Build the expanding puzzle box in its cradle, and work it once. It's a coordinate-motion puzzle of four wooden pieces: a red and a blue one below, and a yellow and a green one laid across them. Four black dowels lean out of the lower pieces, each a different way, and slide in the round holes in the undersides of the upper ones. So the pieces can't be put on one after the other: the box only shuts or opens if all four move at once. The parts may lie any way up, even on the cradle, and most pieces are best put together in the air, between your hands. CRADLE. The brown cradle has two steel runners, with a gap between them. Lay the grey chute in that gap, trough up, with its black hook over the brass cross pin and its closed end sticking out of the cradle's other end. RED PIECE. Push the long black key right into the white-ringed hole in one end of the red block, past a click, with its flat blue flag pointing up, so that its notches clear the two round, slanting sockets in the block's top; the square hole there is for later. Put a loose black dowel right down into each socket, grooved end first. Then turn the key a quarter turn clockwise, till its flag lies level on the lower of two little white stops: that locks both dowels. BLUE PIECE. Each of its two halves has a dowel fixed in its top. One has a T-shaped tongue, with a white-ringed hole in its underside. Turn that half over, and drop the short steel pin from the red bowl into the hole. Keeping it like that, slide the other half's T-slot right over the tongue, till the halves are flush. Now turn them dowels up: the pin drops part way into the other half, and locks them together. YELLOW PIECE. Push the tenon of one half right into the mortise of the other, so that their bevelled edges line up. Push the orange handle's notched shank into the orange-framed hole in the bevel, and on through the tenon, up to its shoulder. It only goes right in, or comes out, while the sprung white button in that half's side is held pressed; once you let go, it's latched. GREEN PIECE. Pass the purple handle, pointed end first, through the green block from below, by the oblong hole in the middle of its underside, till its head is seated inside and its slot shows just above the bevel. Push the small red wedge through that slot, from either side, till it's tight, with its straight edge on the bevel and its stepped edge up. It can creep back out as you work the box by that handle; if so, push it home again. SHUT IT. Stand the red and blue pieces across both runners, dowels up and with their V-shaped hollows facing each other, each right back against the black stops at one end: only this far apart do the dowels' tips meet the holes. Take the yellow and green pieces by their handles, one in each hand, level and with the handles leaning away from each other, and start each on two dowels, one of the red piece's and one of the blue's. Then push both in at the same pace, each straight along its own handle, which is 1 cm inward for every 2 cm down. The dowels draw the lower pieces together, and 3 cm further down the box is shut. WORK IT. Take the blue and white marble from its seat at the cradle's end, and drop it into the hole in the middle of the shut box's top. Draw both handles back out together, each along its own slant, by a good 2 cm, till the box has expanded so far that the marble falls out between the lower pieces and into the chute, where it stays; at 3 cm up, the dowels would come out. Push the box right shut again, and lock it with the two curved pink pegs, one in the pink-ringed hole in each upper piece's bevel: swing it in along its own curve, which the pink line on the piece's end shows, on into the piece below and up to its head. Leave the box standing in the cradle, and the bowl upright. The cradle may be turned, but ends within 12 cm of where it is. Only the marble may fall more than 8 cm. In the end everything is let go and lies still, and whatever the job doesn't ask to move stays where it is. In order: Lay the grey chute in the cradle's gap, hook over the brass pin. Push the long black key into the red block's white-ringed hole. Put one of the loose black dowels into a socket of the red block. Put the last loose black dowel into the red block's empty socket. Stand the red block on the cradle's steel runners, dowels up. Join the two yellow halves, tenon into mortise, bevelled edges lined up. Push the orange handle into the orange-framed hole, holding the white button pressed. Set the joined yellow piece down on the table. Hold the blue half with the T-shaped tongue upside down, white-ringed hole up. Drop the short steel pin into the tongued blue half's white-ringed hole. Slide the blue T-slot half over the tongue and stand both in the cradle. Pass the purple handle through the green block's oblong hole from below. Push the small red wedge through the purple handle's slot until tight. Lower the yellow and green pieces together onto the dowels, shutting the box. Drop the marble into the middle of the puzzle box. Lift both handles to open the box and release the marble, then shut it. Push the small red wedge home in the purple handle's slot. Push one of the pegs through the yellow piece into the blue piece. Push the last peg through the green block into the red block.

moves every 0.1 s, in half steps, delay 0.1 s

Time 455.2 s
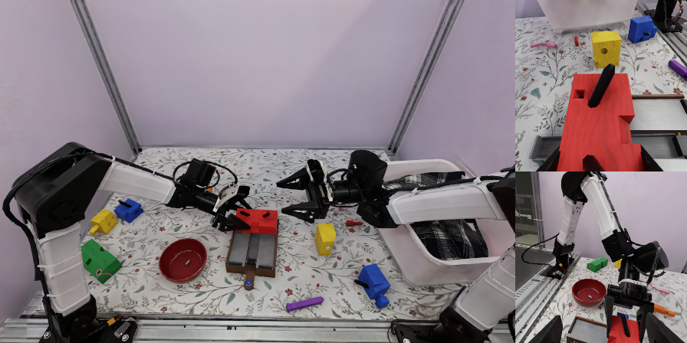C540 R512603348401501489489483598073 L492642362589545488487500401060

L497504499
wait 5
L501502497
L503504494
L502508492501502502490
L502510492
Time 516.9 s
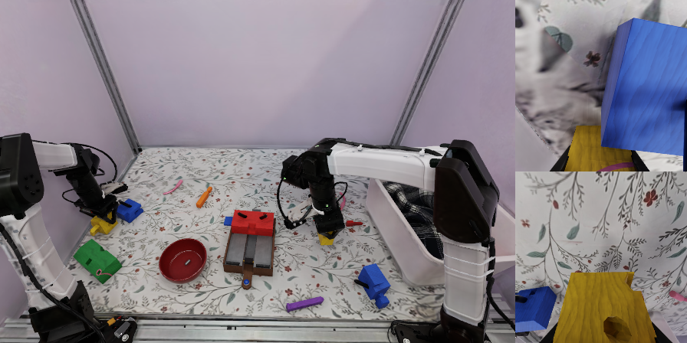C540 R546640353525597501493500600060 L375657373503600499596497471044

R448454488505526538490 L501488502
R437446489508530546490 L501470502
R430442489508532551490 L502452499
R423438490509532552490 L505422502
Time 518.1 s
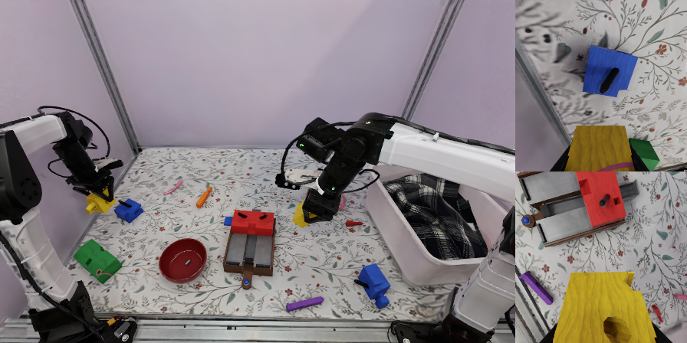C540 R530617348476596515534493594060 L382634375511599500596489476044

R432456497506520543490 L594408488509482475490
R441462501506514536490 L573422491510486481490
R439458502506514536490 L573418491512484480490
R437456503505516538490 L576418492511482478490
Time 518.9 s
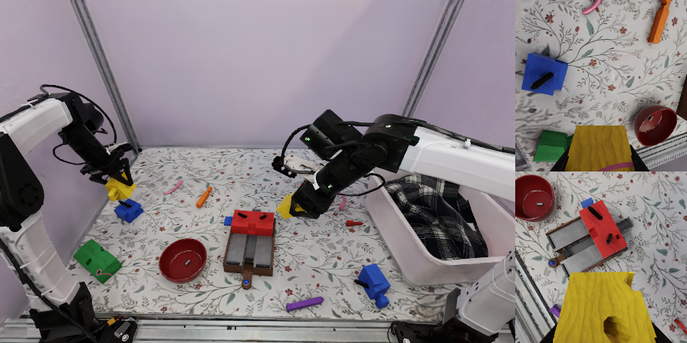C540 R521607346458587525551500586060 L402620374531595503595469491044

R437448506511518540490 L587410492513482474490
R445452508511514535490 L572420494515486478490
R444446511512516537490 L574418493514486476490
R442444512513518539490 L576416492513482474490
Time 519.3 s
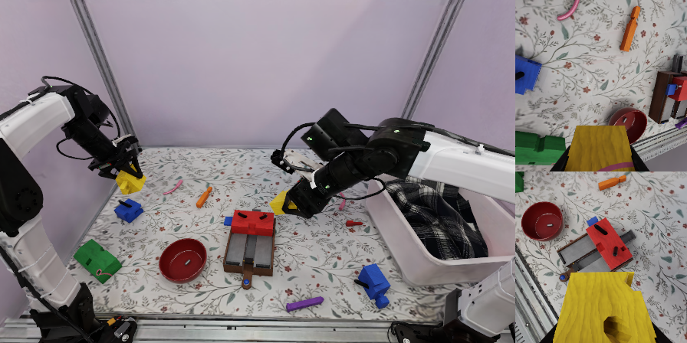C540 R516603344450581530558505582060 L412613374540591508592460499044

R439440509514520541490 L588408494514482472490
R444446511513516536490 L574418493516486475490
R445440512512518537490 L574414493518484474490
R446438514513520539490 L574412497518482474490
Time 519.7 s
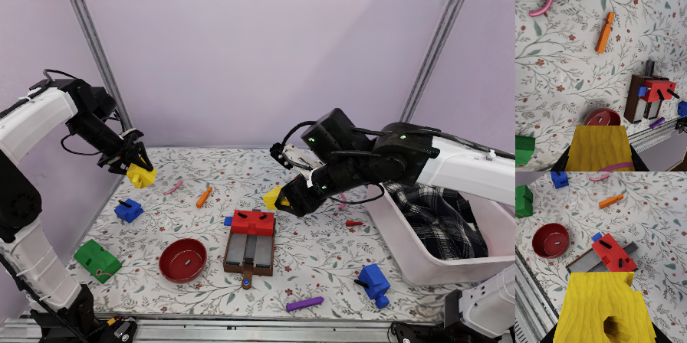C540 R513599343444575537563509577060 L422606373548587511587451507044

R440432511514522542490 L587406500518482471490
R446440510514516538490 L573416500519488476490
R447436511513518539490 L573412503521486472490
R448432513514520541490 L573408503521482472490
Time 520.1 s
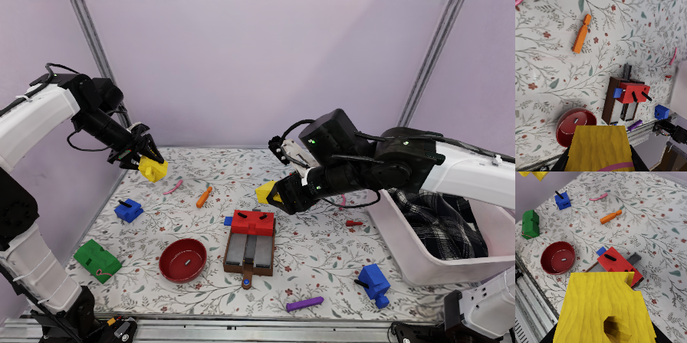C540 R509594343441568543568514572060 L432600372554582515582444513044

R444426511514522545490 L586398502523482467490
R449434508513516539490 L572408498521486472490
R450432509514518541490 L570406502522484469490
R451428511514520542490 L571406504520482470490
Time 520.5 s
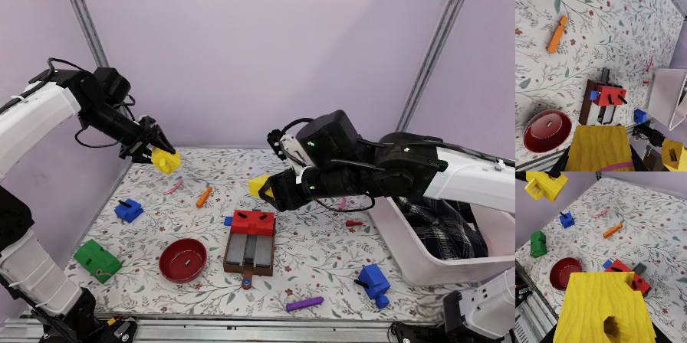C540 R505590342438560550572519567060 L442593373560577522574436519044

R447422507514522545490 L584400503523482467490
R451432507513518539490 L569410500521488472490
R452430508512520542490 L566406500523484471490
R450428512513522543490 L567404501522482469490
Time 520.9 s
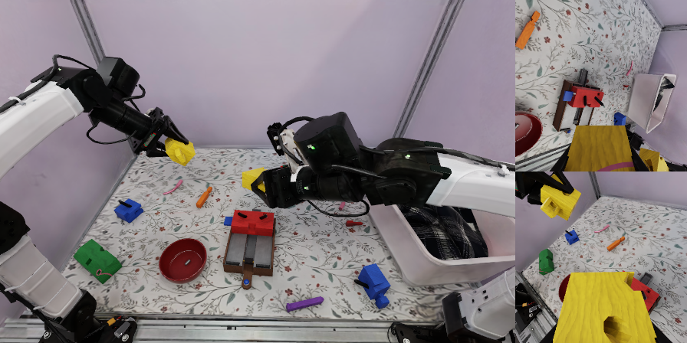C540 R502585342436552556574524563060 L451587373565571527567429523044

R444422511513524548490 L576398501524480468490
R437416506513528552490 L583394493524480468490
R430412507514530554490 L580394492523476467490
R436414508513528552490 L565406489523478471490
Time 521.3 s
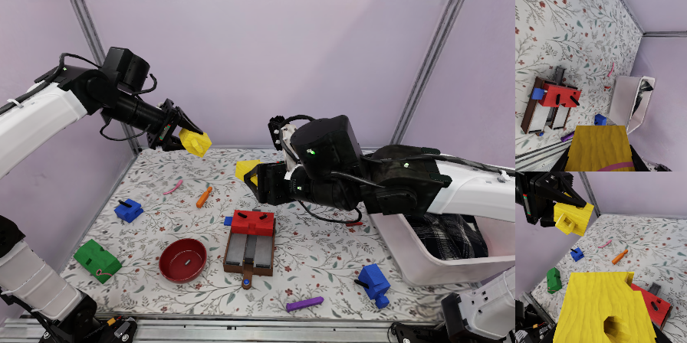C540 R498579341436541565577531556060 L463580372571563533556422527044

R446414510511524549490 L547416490523482476490
R458420512511522544490 L526428490523484480490
R465426511510518538490 L517438493521488484490
R465436508508514535490 L514446488520490487490
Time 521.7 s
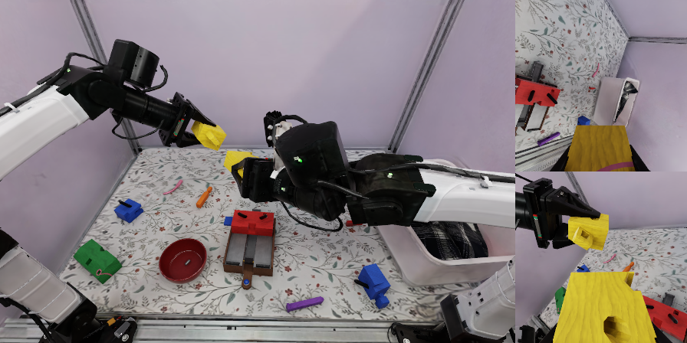C540 R493574341438530572577539550060 L471575370572557539549418529044

R466444505508510530490 L513448486521494488490
R468448504507508528490 L511450482521496488490
R470452503506506527490 L507448484521496488490
R470454503506504524490 L506448485521496488490
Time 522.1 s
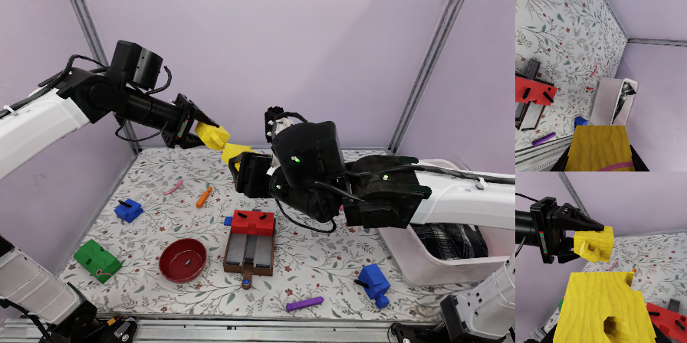C540 R492572341440526575578542547060 L473574368572557540548418531044

R471458502505502522490 L506448485522498490490
R471460502505502520490 L505450488522498490490
R470462500505502520490 L502452492520498491490
R470462500504502519490 L501452493520498491490
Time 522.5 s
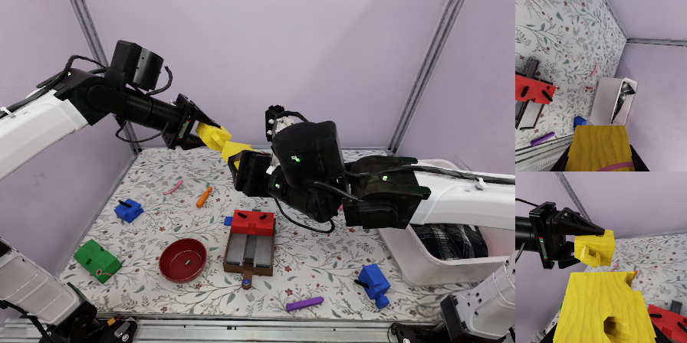C540 R492571341440525576577543547060 L474574367572556541547417531044

R472464499504502519490 L501452493520498491490
R472464499505500518490 L501452493519500489490
R474466499505500518490 L501452493519500489490
R474468499505500518490 L502452492519500489490
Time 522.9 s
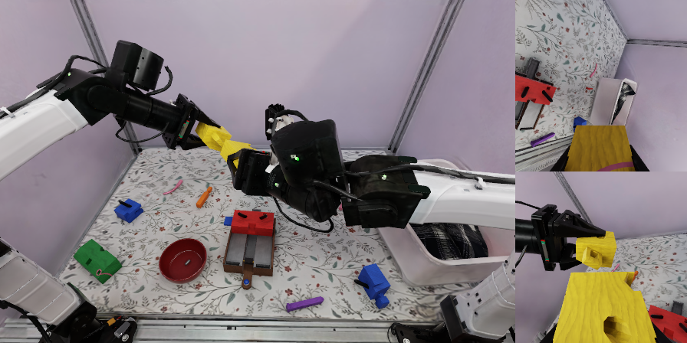C540 R492570341440524577577544546060 L474574367571556541547417531044

R474468499505500518490 L502452492519500489490
R475468500505500518490 L502452492519500489490
R475468500504500516490 L501452493519500489490
R475470500504500516490 L502450492519500489490
R475470500504500516490 L501454493520500491490
R475470500504500516490 L503460496518500492490
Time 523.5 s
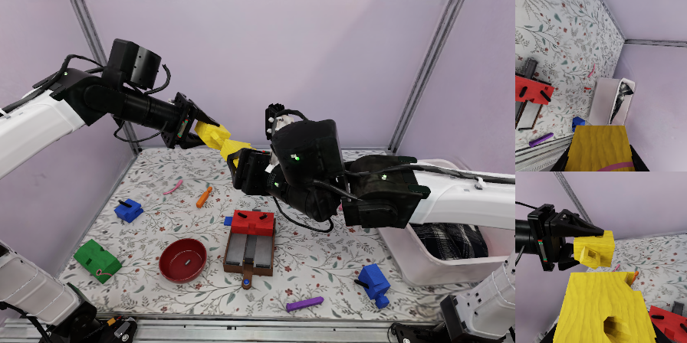C540 R492570341440524577577544546060 L474573367572555542546416529044

R474470499504500516490 L503466498517500493490
R475470500504500516490 L503468498514500492490
R477470499504500516490 L502468499514500492490
R479468500504500516490 L503468496515500494490
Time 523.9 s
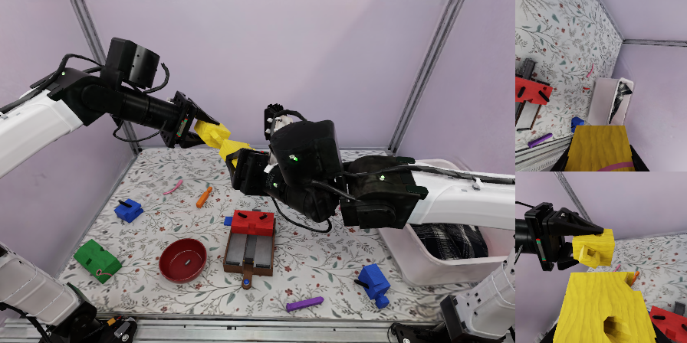C540 R491570341440524577577544546060 L474572367572554543546416529044

R479468500504500516490 L503468496515500494490
R479470500503500514490 L503468498515500494490
R479470500503500514490 L503468498514500492490
R479470500503500514490 L502468499514498492490
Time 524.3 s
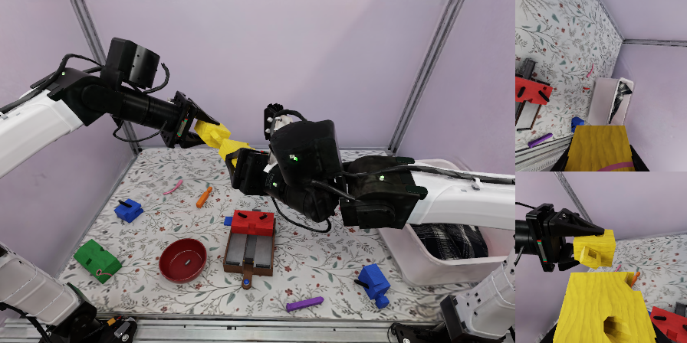C540 R491570341440523577576545546060 L474572366572554543546416529044

R481472499503500514490 L502468499514498492490
R481474499503500514490 L501468497515500494490
R481474499503500514490 L501468497515500494490
R481474499505500513490 L501468497515500494490
R481474499505500513490 L501468497515500494490
R481474499503500514490 L501468497515500494490
R481476499502500512490 L501468497515500494490
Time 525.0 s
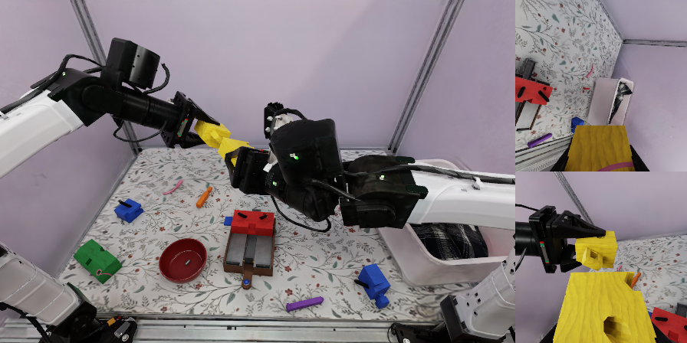C540 R491569341440523577576545547060 L474572367572554543546416529044

R482476501502500512490 L501468497515500494490
R482476501504500511490 L501468497515500494490
R481476499504500511490 L501470497513500495490
R481476499504500511490 L502478499510500494490
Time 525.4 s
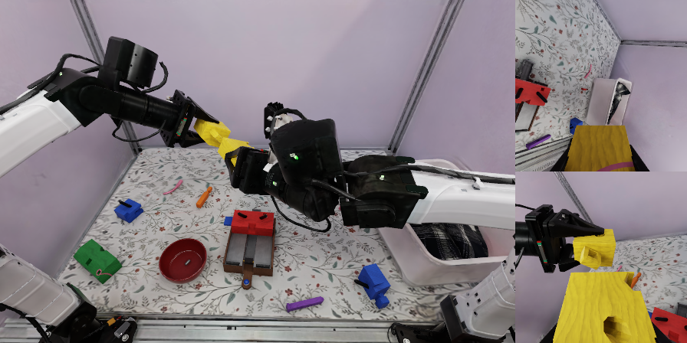C540 R491569341440522577576545547060 L474570366573552544545415527044

R482476501502500512490 L503490501505500497490
R481476499502500512490 L503498505
R481476499502500512490 L503502505
R481476499504500511490 L503502505
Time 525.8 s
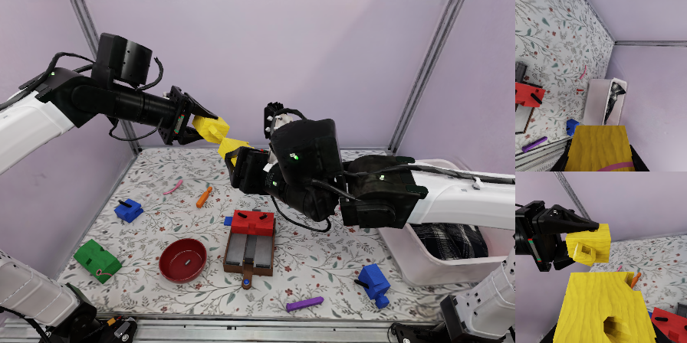C540 R491569341440522577576545547060 L474568366574549546543413524044

R482476501504500511490 L503502505
R482476501504500511490 L502502503
R482476501502500512490 L502502503
R481476499502500512490 L502502503
R481476499502500512490 L502502503
R481476499504500511490 L502502503
R482476501504500511490 L502502503
R481476499504500511490 L502502503
R481476499502500512490 L502502503
R481476499502500512490 L502502503
R482476501502500512490 L502502503
R481476499504500511490 L502502503
R481476499504500511490 L502502503
R481476499504500511490 L502502503
R482476501502500512490 L502504503
R481476499502500512490 L502502503
R484478500504500511490 L502502503
R486478499504500511490 L504504503
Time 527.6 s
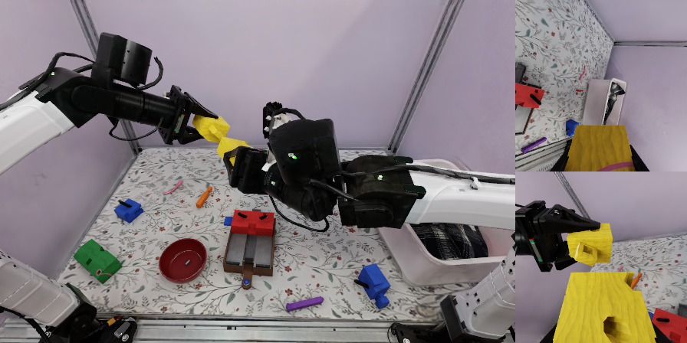C540 R490569341440522577576546547060 L474568366574549546543413524044

R487478501504500511490 L502504503
R488480500503500510490 L502504503
R488484500502500508490 L501504502
R488484500502500508490 L503504501
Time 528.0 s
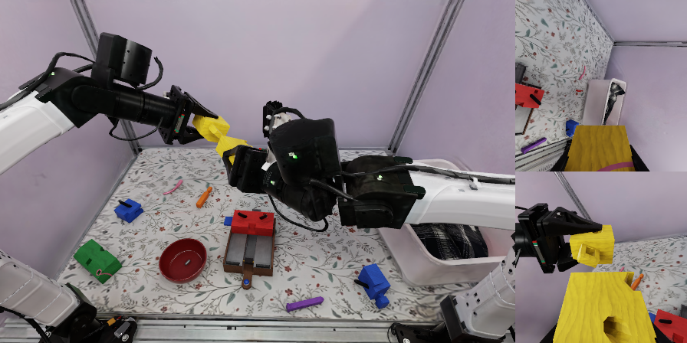C540 R490568341439521577575547547060 L474568366574549546543413523044

R488484500502500508490 L503504501
R488484500502500508490 L501504502
R488484500502500508490 L501504502
R488484500502500508490 L501504502
R491484500502500508490 L501504502
R494486501501500506490 L501504502
R498490501 L503504501
R498492501 L501504502
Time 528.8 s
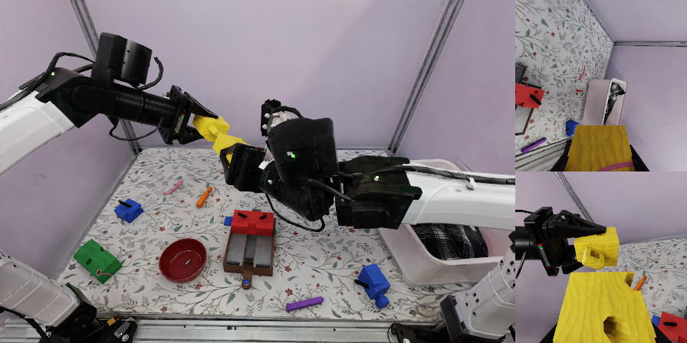C540 R489567341439519577574548547060 L474568366574549546543413523044

R498496501 L501504502
L501504502
L501504502
L501504502
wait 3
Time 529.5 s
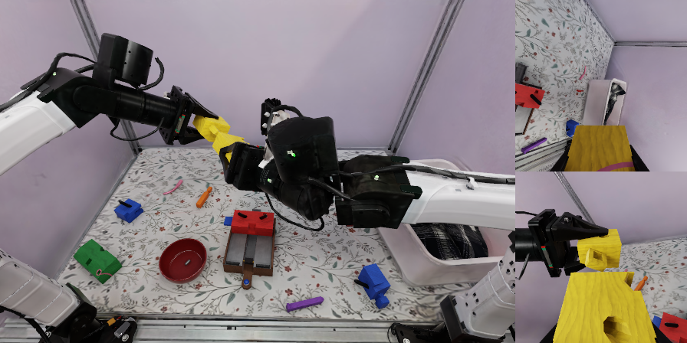C540 R489566341439519577574548547060 L474568366574549546543413524044

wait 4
L502500499
L503498496
L507498492
L510498490
L513498486
L512496484
L508496489
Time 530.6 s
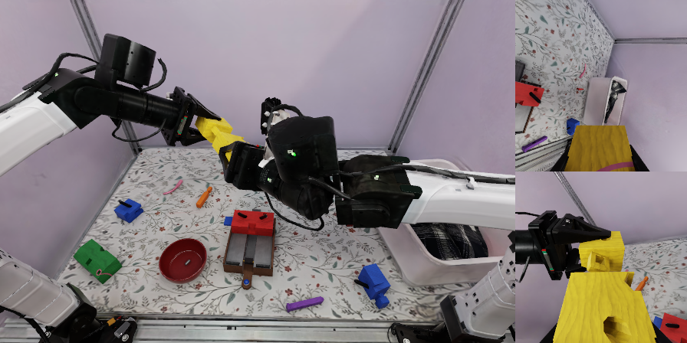C540 R489566341439518577574549547060 L476568365574549545544413523044

L508496489
L505494488
L505494488
L503494489
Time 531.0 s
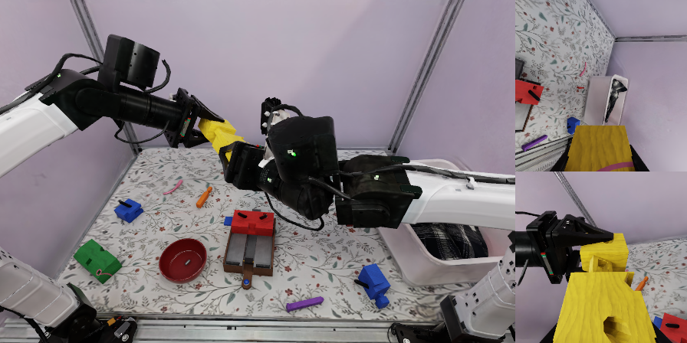C540 R489566341439518577574549547060 L477568363574550545545413523044

L499492494
L495492496
L495492496
L495492496
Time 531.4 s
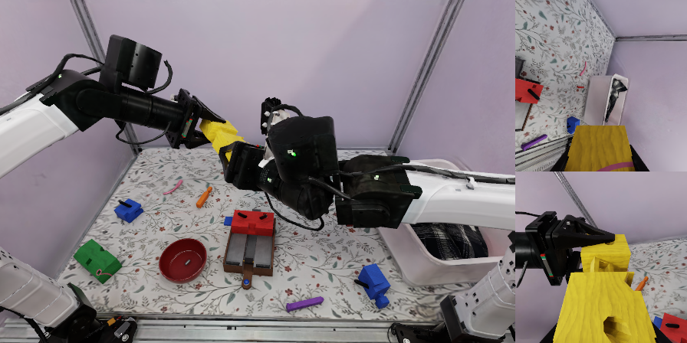C540 R489566341439518577574549547060 L478569363574550545545413523044

L495492496
L495492496
L495492496
L497492495
L497492495
L497492495
L497494495
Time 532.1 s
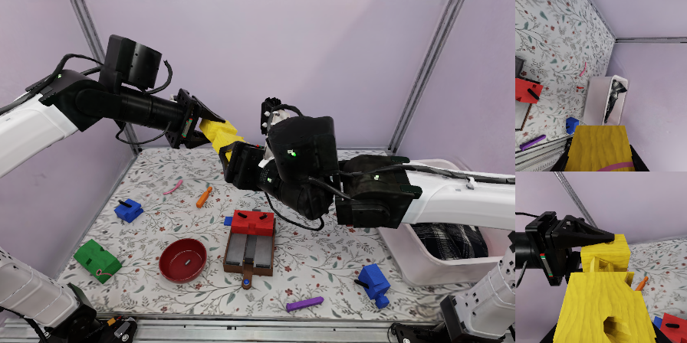C540 R489566341439518577574549547060 L478568363574550545544413524044

L498494497
L498494497
L498492497
L498492497
L498492497
L498492497
L498492497
L498492497
L498494497
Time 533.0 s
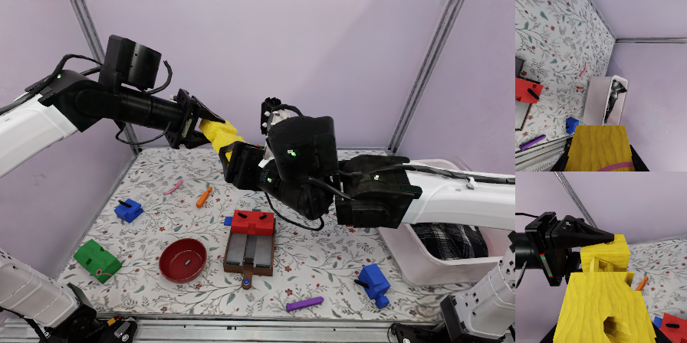C540 R489566341439518577574549547060 L478568363574550546544413524044

L498496497
hold
hold
hold
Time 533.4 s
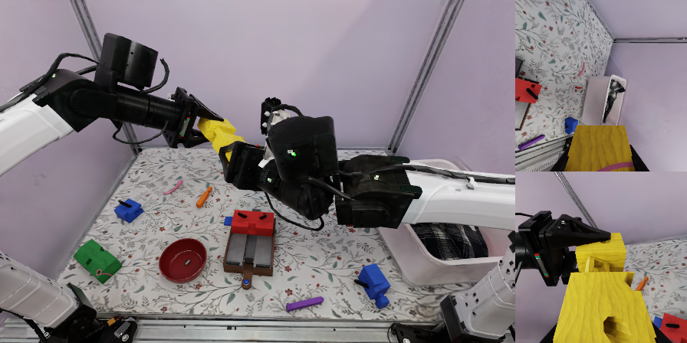C540 R489566341439518577574549547060 L478567362574549546543413523044

L501504502
L501504502
L503504501
L503504501
L503504501
L501504502
L501504502
L501504502
L501504502
L501504502
L501504502
L501504502
L501504502
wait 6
L502502499
L503502498499500498490
L504502495
L505502493
L504498491
L503494489
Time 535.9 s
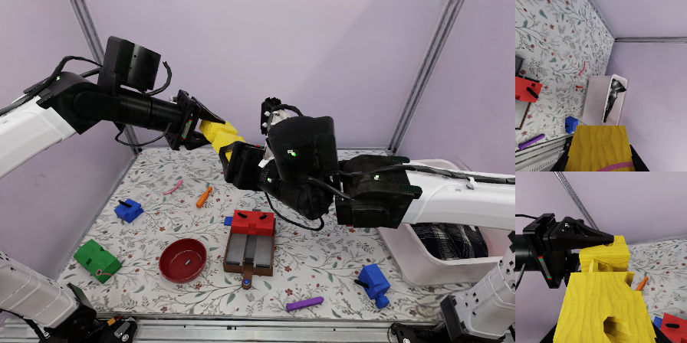C540 R489566341439518577574549547060 L478569362574549546543413524044

L503492489
L504490486
L503490485
L503490485
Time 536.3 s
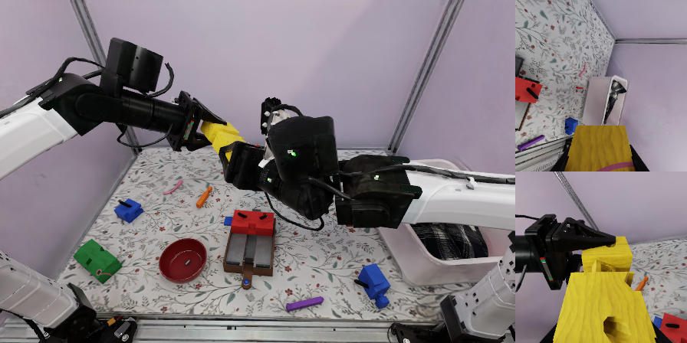C540 R489566341439518577574549547060 L479569362573550547543413525044

L502490483
L502490483
L503490485
L503490485
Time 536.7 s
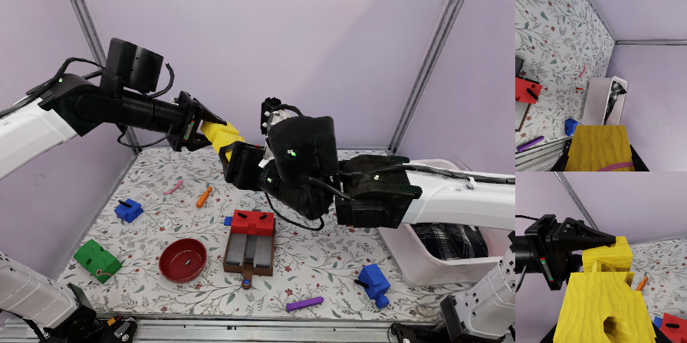C540 R489566341439518577574549547060 L479569362573550547543413525044

L503490485
L503490485
L503490485
L503490485
L503490485
L503490485
L500500500500500500490
L500500500
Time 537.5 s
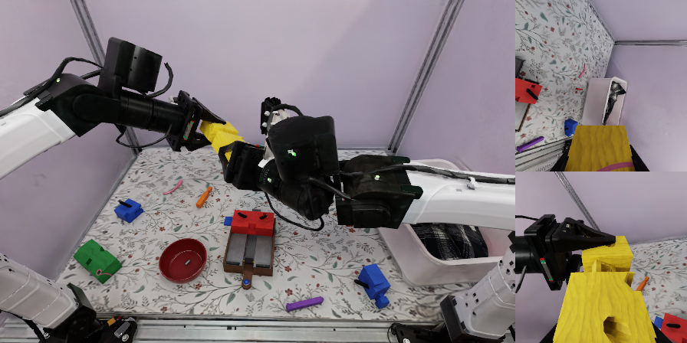C540 R488566341439518577573549547060 L479569361573549548543413524044

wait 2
L498502505
L496502509
L492500514
L489500518500502500490
L489500518
L487498518
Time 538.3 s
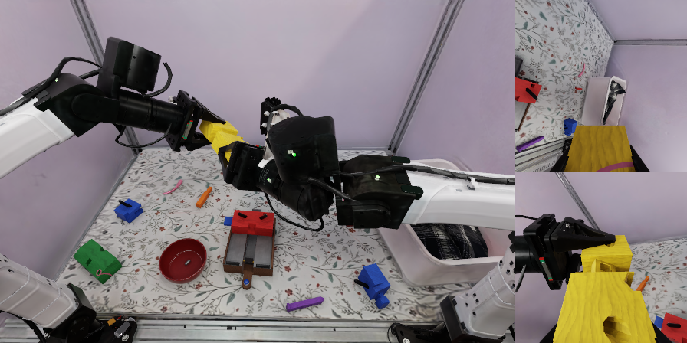C540 R488566341438518577573549547060 L479568361573549547543413524044

L483498523
L482498526
L481498527
L481498527
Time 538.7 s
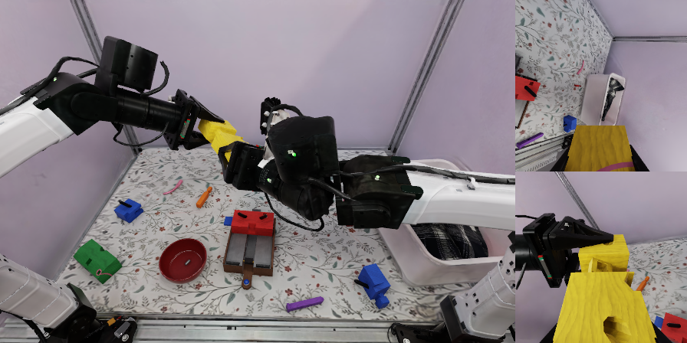C540 R488566341438518577573549547060 L478568361575548545542412524044

L484498525
L484498525
L486498524
L486498524
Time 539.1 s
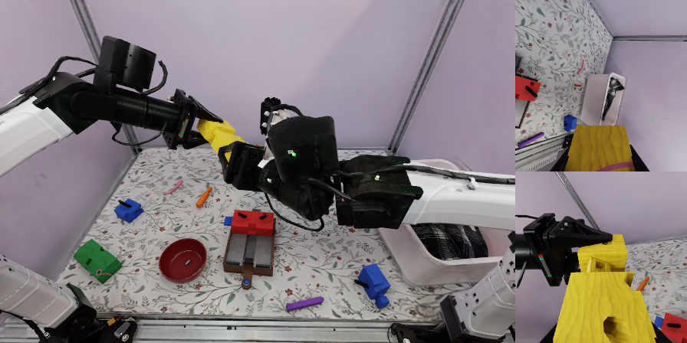C540 R488566341438518577573549547060 L477568362576548545542412524044

L486498524
L486498524
L486498524
L489500522
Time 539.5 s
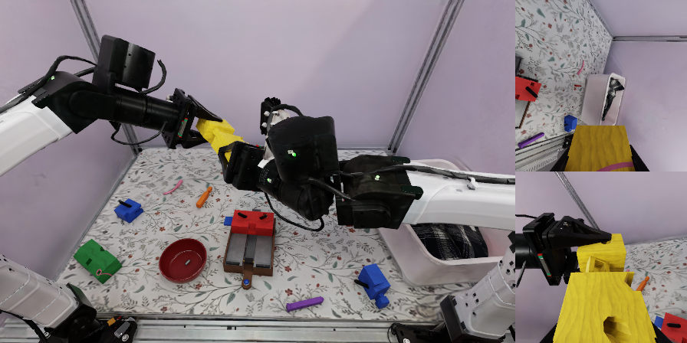C540 R488566341438518577573549547060 L477568362575548545542412524044

L495506516
L499508510
L498506505
hold
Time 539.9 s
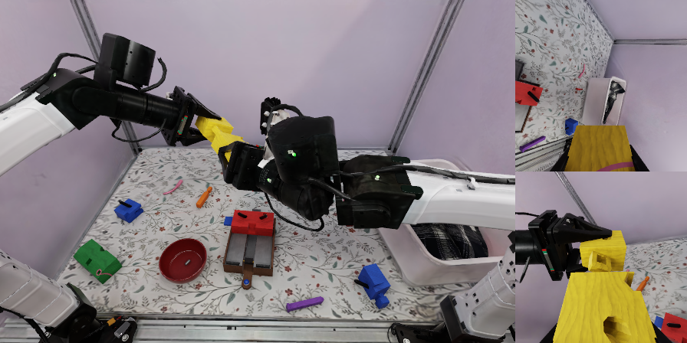C540 R488566341438518577573549547060 L476568364574549546543413523044

L497496502
L497496502
L497496502
L497496502
L497494502
L498496501
L498496501
hold
L498496501
L500496500
L500496500
hold
L500496500
L499496498
L499494498
L499494498
L499496498
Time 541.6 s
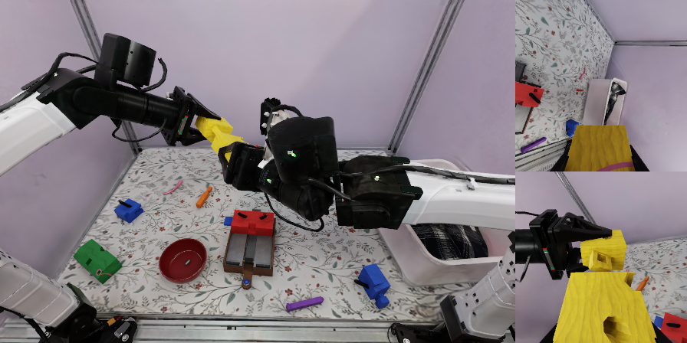C540 R488566341438518577573549547060 L476568365573549547543413524044

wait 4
L502500495499502498490
L503500494
L506500490
L507500487
L509500483
L508500482
L512500480
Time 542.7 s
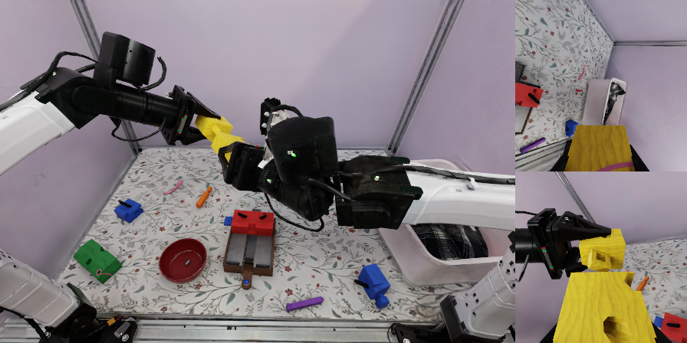C540 R488566341438518577573549547060 L476567365574549547543413523044

L509500479
L505500481
L505500484
L503502485
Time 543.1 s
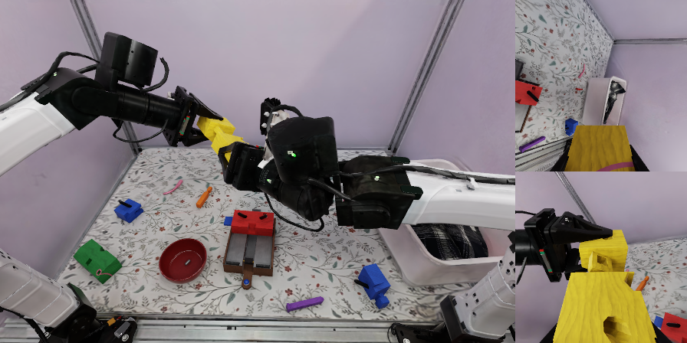C540 R488566341438518577573549547060 L477567363574549547543413523044

L502504487
L503504489
L503506489
L503506489
L503506489
L503506489
L503506489
